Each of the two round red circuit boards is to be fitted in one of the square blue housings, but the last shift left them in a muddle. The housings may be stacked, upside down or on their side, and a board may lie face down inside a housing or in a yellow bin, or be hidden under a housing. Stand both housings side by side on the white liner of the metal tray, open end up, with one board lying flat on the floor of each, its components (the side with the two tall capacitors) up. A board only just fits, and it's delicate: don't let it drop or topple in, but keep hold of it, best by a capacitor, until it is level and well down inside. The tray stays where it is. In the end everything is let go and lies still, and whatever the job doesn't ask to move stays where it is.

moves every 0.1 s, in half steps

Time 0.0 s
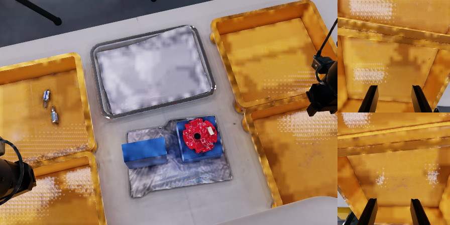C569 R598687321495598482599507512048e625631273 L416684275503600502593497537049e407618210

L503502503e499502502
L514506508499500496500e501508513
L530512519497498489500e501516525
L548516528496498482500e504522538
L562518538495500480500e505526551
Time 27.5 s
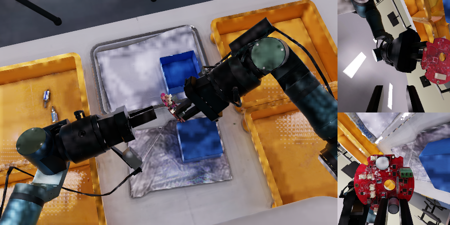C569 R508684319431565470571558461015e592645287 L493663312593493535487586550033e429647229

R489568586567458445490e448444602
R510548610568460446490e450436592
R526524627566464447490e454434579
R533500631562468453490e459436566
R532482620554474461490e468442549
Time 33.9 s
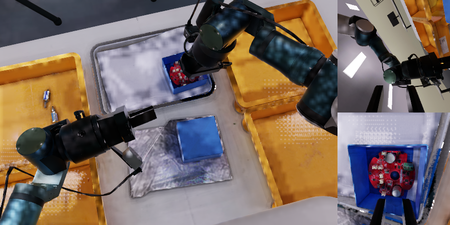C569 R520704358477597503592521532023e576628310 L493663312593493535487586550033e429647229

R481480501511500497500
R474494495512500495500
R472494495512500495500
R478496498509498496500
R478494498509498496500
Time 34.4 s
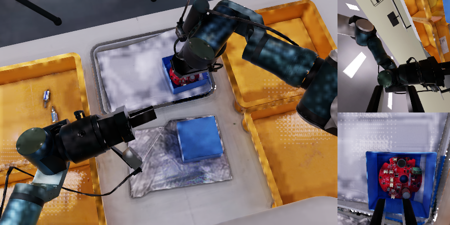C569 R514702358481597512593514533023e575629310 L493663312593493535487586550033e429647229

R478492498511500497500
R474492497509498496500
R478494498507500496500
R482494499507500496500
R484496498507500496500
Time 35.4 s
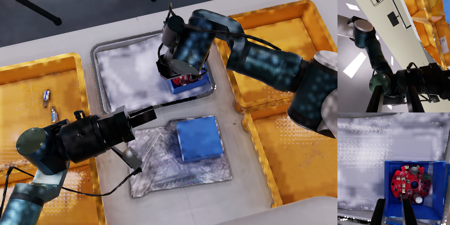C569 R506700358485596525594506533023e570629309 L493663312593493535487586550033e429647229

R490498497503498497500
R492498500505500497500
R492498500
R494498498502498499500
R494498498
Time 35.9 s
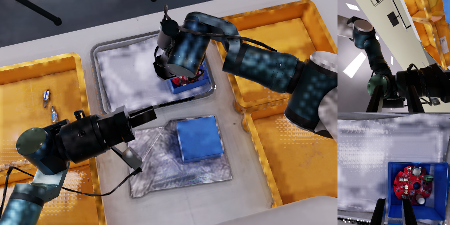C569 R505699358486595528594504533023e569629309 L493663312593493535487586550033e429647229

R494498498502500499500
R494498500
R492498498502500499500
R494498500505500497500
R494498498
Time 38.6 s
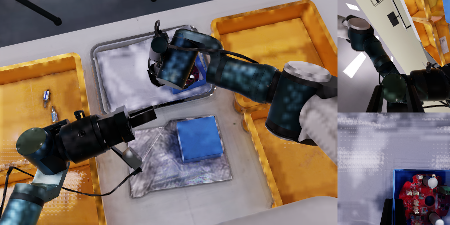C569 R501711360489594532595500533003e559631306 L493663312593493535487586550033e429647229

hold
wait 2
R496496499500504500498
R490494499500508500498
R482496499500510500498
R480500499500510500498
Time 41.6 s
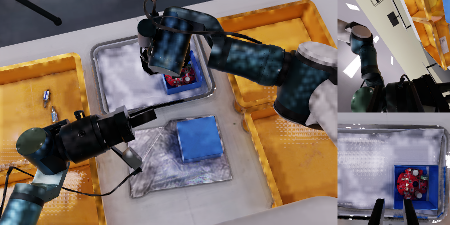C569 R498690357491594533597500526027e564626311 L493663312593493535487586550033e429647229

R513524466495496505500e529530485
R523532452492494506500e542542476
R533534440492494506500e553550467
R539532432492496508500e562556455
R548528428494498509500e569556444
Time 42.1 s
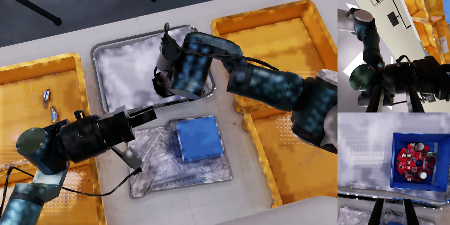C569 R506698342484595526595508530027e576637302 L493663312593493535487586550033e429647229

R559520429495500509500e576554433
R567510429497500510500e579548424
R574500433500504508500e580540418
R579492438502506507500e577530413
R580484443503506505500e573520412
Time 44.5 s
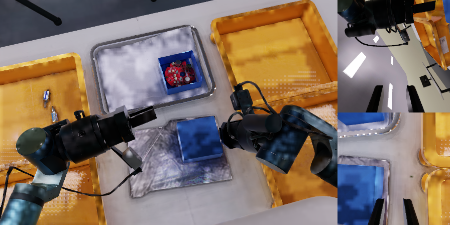C569 R544703313479592534596513523027e611647257 L493663312593493535487586550033e429647229

R497502497
R497502497
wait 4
L502502499e500500500
L510504492505504505500e502500501
L523508483510510511500e503502503
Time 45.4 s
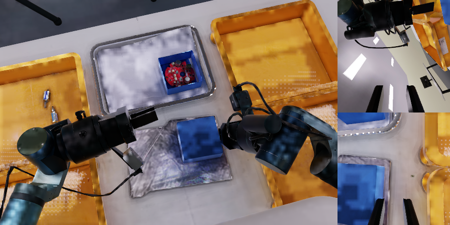C569 R544703313479592534596514523027e611647257 L494664312594494535486585551033e429647229

L534512474515516514500e504502507
L542514468522520516500e506504510
L548518461526524519500e508504510
L551522456529528524500e507504512
L552528452534532526500e509504513
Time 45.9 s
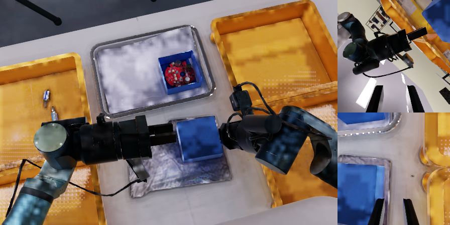C569 R544703313479592534596514523027e611647257 L505670301599509513484566573033e431648231

L550532447538534527500e510504515
L546538444542538530500e508504515
L540542444546540531500e510504517
L532544449547542531500e512504518
L523546452547546531500e513504520
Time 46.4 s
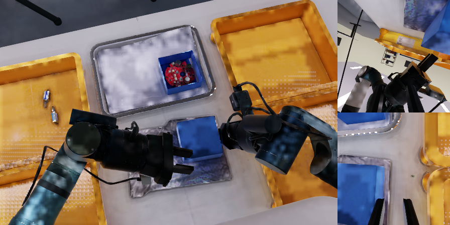C569 R544703313479592534596514523027e611647257 L514682287591539487501528596033e433648235

L517546461549548532500e513504520
L508548469551548532500e513504520
L499546479554548531500e512504518
L492542490554548531500e512502518
L489536501551546532500e513502520
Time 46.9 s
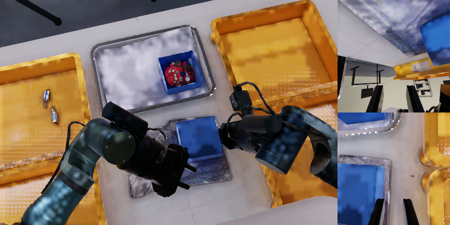C569 R544703313479592534596514523027e611647257 L513696281565573480542487590033e436649240

L487528511549546532500e515502521
L484520521550546530500e515502521
L481512530548542530500e514502518
L482504537546540529500e514500518
L485494541544538528500e512500518
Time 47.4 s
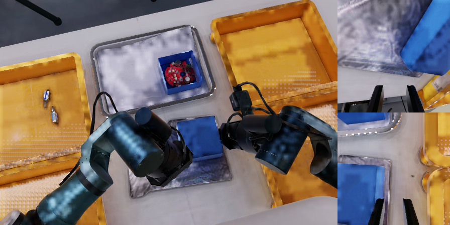C569 R544703313479592534596514523027e611647257 L507700288535594498579472555033e439650244

L484486543542534528500e512500518
L486480544541530526500e510500515
L489476542537526524500e511500513
L493472540531522523500e512500516
L496470536528520520500e511500513
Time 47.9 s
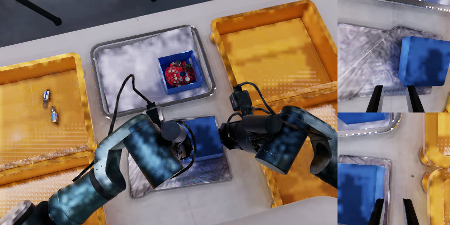C569 R544703313479592534596514523027e611647257 L502695300514596525595480525033e442650248

L496472532526518517500e508500510
L497474526521514514500e506500508
L499476518516510510500e506500508
L500482515512506508500e505500505
L502490509507504504500e503500505
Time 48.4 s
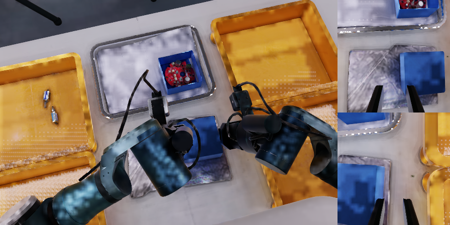C569 R544703313479592534596514523027e611647257 L501690305507592538598488513033e443649249

L503494503e503500503
L504496501
L504498501
hold
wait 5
L499516502e499502496
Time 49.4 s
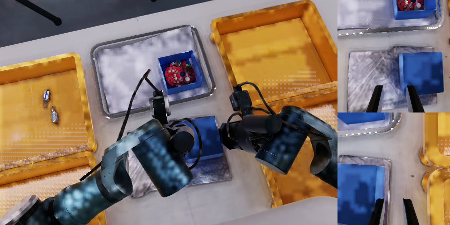C569 R544703313479592534596514523027e611647257 L501690306507592539598487512033e443650249

L497552503e496504484
L492582498e493506473
L488572491e494506476
L492534492e497502487
L497508497
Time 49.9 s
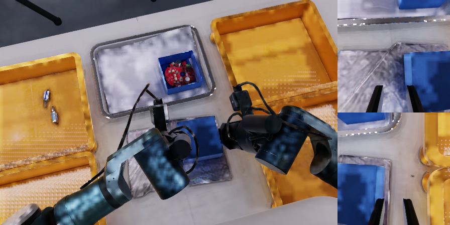C569 R544703313479592534596514523027e611647257 L501702306507592539598487512033e443651245

hold
hold
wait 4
R500510500501502498473 L502512501500502500466
R499520498501502498473 L506522502500500500466
R489522495500500500487 L513522499500500500481
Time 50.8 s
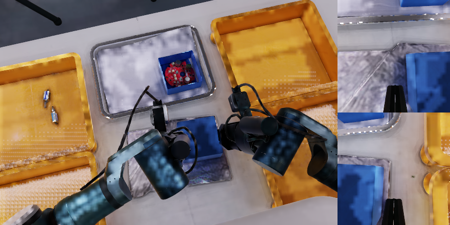C569 R543706313480592534597513522000e610648256 L501705306506592539599488512000e443651245

R483520495 L523518500
R481518495 L524516502
R480514497 L524514502
R483508495 L522506504
R485502496 L520500503
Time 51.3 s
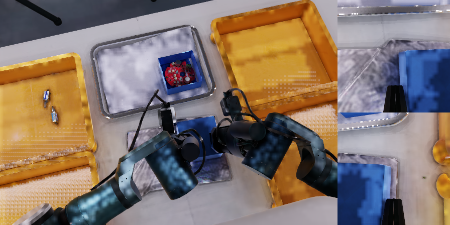C569 R538709312480592534597513522000e606650256 L505709306507592539599488512000e447652246

R488500497 L517498505
R486500496 L517496505
R486500496 L516494502
R489500495 L516494500
R489456495 L516452500
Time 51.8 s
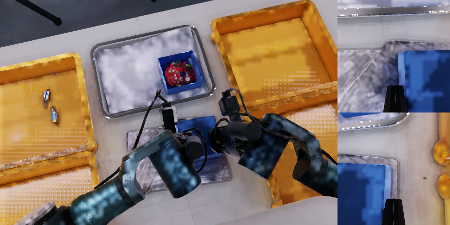C569 R538708312482592534597511522000e605651257 L506708306505592539599490513000e448652247

R489414495 L516410500
R482426504487496511500 L511422507492504483500
R477460502472492519500 L505456505480506474500
R474468505470492521500 L500466508477504469500
R478470506470492519500 L502464507480504468500
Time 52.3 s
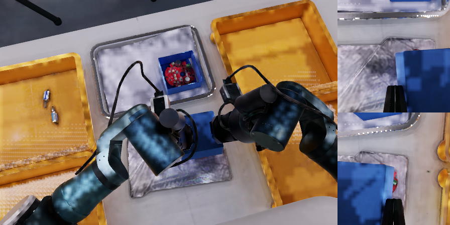C569 R536696311473595517595523522000e604650265 L504696306517595525597479513000e444650250

R476470504468494520500 L500466506480502468500
R476470504468496520500 L502468507478502467500e475482514
R474470503468496520500e500484552 L500468508477500469500e477482515
R474472503468498520500e502480552 L500468506479498470500
R476472504470500519500 L503468505480496468500
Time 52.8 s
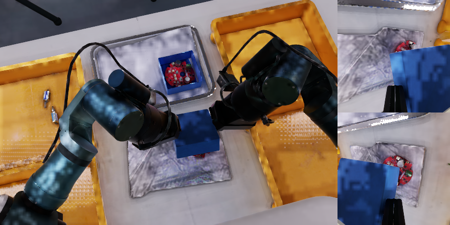C569 R532689312458589484589544513000e603646278 L500689306544590502587456521000e437646252

R477472502468500518500 L501470504478496467500
R475472500466502520500 L499472502475494468500
R473472499468504520500e498482537 L499472502477492471500
R475474500468504520500e505478536 L501472502477492469500
R480476499466504518500 L503472503477492469500
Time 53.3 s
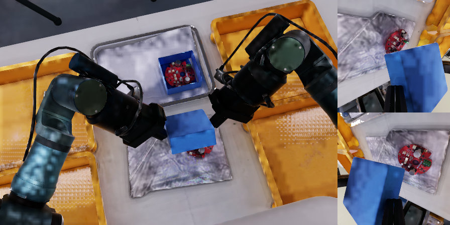C569 R528684312446575462582558496000e602643285 L498685305564576488574443536000e436645252

R478478498467506516500 L503474503477490469500e492492508
R477476500469508516500 L503474503477488469500e490492506
R475474500468510518500e495490519 L501476502476488473500
R478476498467510516500e499488520 L503476503478488473500
R482480497468510512500 L507474504479486471500
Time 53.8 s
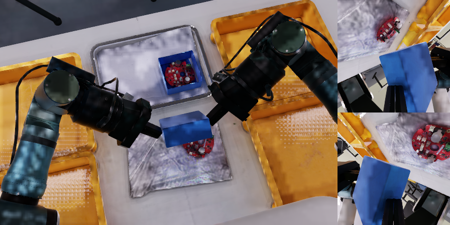C569 R525679312433552447572562469000e599642290 L495679305583553482552438559000e434644252

R482480497467512514500 L506476500477484471500
R480480499467514514500 L504480499474482472500e496502491
R482480499466514511500e497498505 L506482500474482474500e494502490
R480480499468516512500e501496504 L504484499475484477500
R482484497469516508500 L506484500475482477500
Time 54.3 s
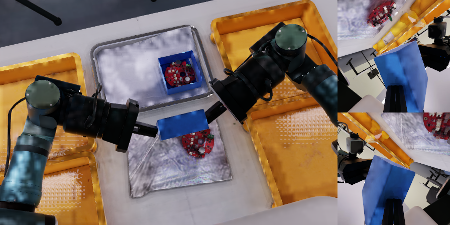C569 R522675312422529444561554442000e598642290 L493676305595530487528446580000e434645249

R486486496467516508500 L508482500475480477500
R485486496467516508500 L508484500477480477500
R486486496469518506500 L508486502477480479500
R486488498470520504500 L508488502474478481500
R486488496468520504500 L510488501474478481500
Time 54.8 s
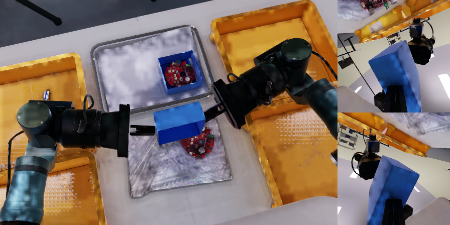C569 R520672312412511453548534419000e598645285 L493673305599511502502465594000e435648241

R489488495470520504500e517510469 L510488501474480481500
R489490495470522502500e520508466 L510488501476480483500e504510464
R492496492469520498500 L510490501475480485500e503508459
R492496492472520497500 L511492497475482487500
R491494494471520498500 L511492497474480489500
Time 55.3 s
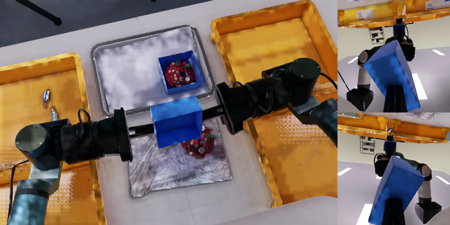C569 R519671313404502471529508405000e603647276 L492672305598502521479490597000e436650231

R493494494484512500500 L513492499484488491500
R493494494494504500500 L513494497495496495500
R493494494 L513494499
R496496493 L513494497
R495496495 L513492499
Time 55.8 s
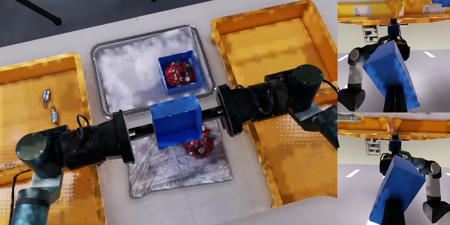C569 R519671312403501476524503403000e604648272 L492672305596502526474496596000e436651227

R495496495 L513492499
R495496495 L513494499
R495496495 L513494499
R495496495 L513494499
R495496495 L513494499
R492496506488508499500 L510494509487494494500
R489496518476518496500 L507494521475484491500
R487496519472520495500 L504494522475480491500
R487496517473520493500 L504496522475480493500
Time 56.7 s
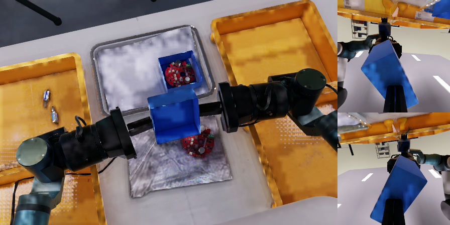C569 R518671318401503489511485402000e606648269 L491672310592504539461514591000e437651224

R487498519475522491500 L504498522472480495500
R485500517476520489500 L503498521472482495500
R486502515476518489500 L503500519474482497500
R484504512476518487500 L501502519473482499500
R487502503488510492500 L509498506485492500500
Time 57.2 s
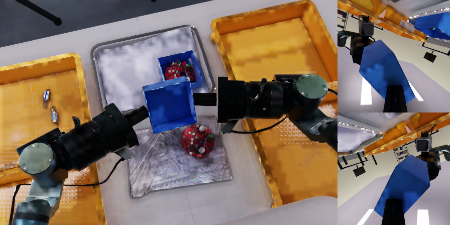C569 R516673325401513508488464408000e609647266 L488673317583513554445536575000e435650219

R487502501489508493500 L506500508487494501500
R485506510480514488500 L504504516477488500500
R485502502486508490500 L505500512483490502500
R484502504488508491500 L505498512487492503500
R480504511483512487500 L502504517481488503500
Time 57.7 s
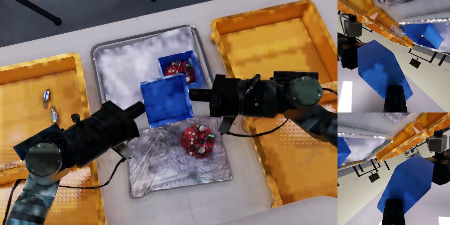C569 R514675329405524518473453416000e613644268 L485675320576525561436546561000e431647219

R484500506489508489500 L505500514485492502500
R482502505490506489500 L505500514484492504500
R481508509485510486500e507478541 L502504517480490505500
R481504507487510486500 L504500516484492504500e486492521
R479504507489508487500 L504504516484492506500e494496521
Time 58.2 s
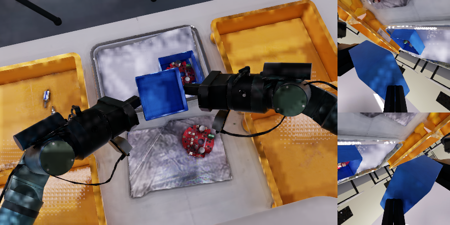C569 R511678335412541526454447429000e615639278 L482678326565541564426552542000e424643224

R479506509490508485500 L502506517482490505500
R478504511491508487500 L504502518484492506500
R477504510489508487500 L502504517486492507500
R475504514489510487500 L501502519486492507500
R475500516491510487500 L501502521484492506500
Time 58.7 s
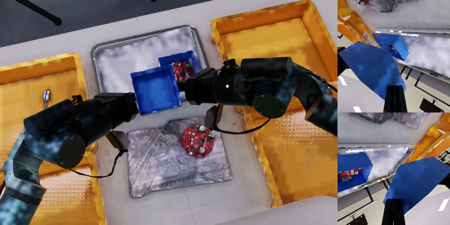C569 R508682339423557529439448440000e609641282 L478682330554557562418552524000e425643230

R479496507493506494500 L507496514491496504500
R479498509495504495500 L507498514493496504500
R478506511493508488500 L504506518488494505500
R475506514492510485500 L501506521486492507500
R477502510492506492500 L504504516488494505500
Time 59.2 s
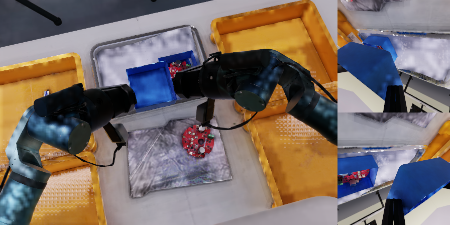C569 R505685343433567531429452449000e601644285 L475685334545567559413548512000e426644236

R477502510494504490500 L504504516490496506500
R475508510493506488500 L502508517488494507500
R472508511493506488500 L499508518488494507500
R475508510495506488500 L504506518490496508500
R475508510495504488500 L502508517490496508500
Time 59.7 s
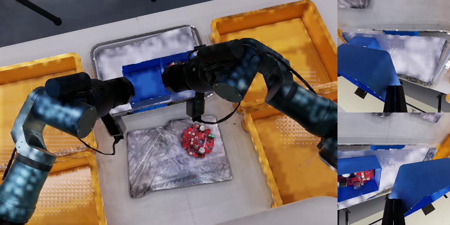C569 R502688347446578531419460457000e590644291 L471688338533578553408539500000e429643244

R475510510495504486500 L501510519490494508500
R472510511495506486500 L501510519489494510500
R472510511495506486500 L501508519489496510500
R478504504498502493500 L507502514495498505500
R476504504498502493500 L507504514497498505500
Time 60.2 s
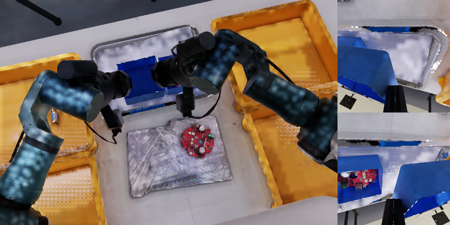C569 R498691351457584531412469463000e580643296 L467691342523585548405531491000e431642251

R473510507497504489500 L504510516494498507500
R468508510499504487500e444494510 L499510518492496508500
R471510509499504489500e444492508 L502510517492496508500
R474506505498502493500 L506506516494498507500
R473506507498502491500 L506508516496498507500
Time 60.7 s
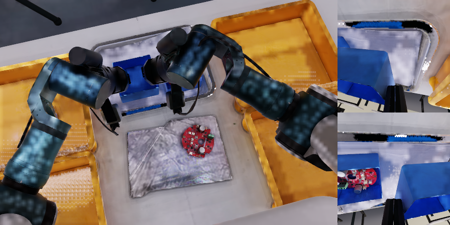C569 R495696355470590532407480469000e568640299 L463695346512590542403520484000e434640258

R471510509499504489500 L502510517495496509500
R469510508501504488500 L502510517495496511500
R474506505502502492500 L507506514497500505500
R482510499 L514512508
R486520496 L519520505
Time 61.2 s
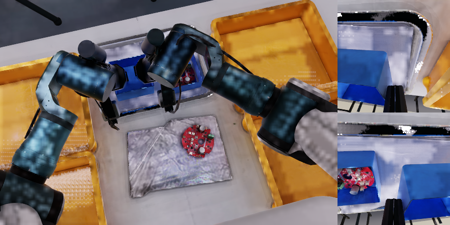C569 R492700357479592533405488472000e559637300 L460699348504592538403512480000e437639263

R488526492 L520526503
R488526491 L520526501
R488518492 L520518501
R488516492 L520516501
R488516492 L520518503
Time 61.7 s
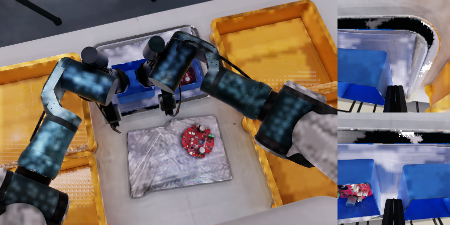C569 R492706357479592533405488472000e557637299 L460705348504592539403512481000e439640263

R486512492 L520514501
R486510492 L520510501
R487504494e498492508 L520506503
R487500494e500492508 L520502503
R496498499 L512500501
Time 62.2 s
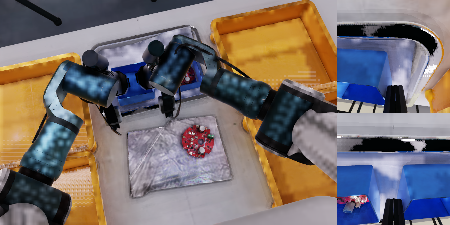C569 R492708357479592533405489472000e557637300 L460708348503592538403512480000e440641263

R504500499 L504500499
R504494499 L502494499
R504490501 L500486500e502504494
R504456501 L500454500
R506426502 L502424501
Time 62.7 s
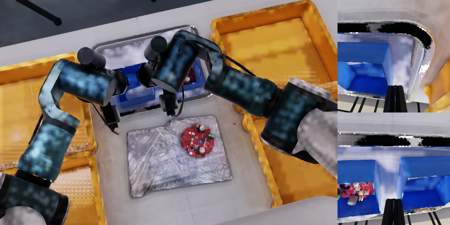C569 R492702356478592532405488471000e562637301 L460702347505592538403513482000e438641261

R539418508499500502528 L503420497502514507528
R573422513500500500528 L505430491505530514528
R593430515501502498518 L509436484504536516519
R588428511e569506496 L507436483502536515500
R589428514e564504492 L508434486502536515500
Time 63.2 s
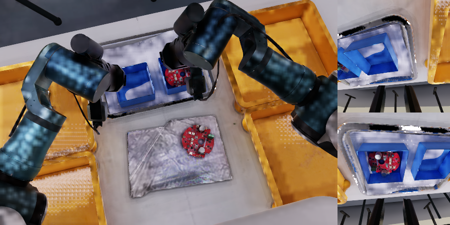C569 R511682359478592532405488470027e577636304 L460685343505592538400501509028e430636261

R588428513 L506434485502536515500
R554458508 L506462491502522509500
R517488505 L502488501
hold
hold
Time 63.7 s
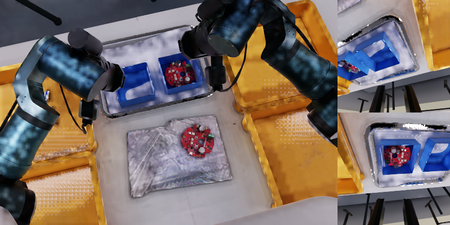C569 R519675360478592533405487471027e586635303 L461678342505592539402496522028e427633262

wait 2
R531504508e522502494
R598506527e565500482
R651502541e595494472
R630496533e579490476
R558496514e536494489
